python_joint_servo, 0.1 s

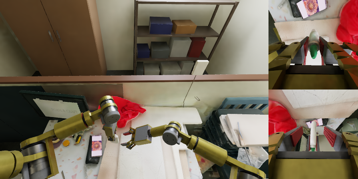R joints -77 90 -151 81 35 -45 -34, 403 61 187, 10 73 -67, -99 13 -1, 58. L joints -117 -100 153 -78 -20 99 -147, 411 127 199, 0 1 -100, 99 -13 0, 24. Torso joints 375. Base. Camera 67 4 983, 70 0 -72, 2 -100 2
right.servo_j([-1.340, 1.576, -2.629, 1.410, 0.615, -0.782, -0.592])
right.gripper.move(0.058)
left.servo_j([-2.038, -1.741, 2.673, -1.366, -0.343, 1.733, -2.569])
left.gripper.move(0.024)
torso.move(0.375)
base.move(0.000, 0.000, 0.000)

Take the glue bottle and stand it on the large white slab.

right.servo_j([-1.353, 1.626, -2.602, 1.368, 0.595, -0.789, -0.596])
right.gripper.move(0.060)
left.servo_j([-2.030, -1.750, 2.662, -1.363, -0.339, 1.737, -2.563])
left.gripper.move(0.019)
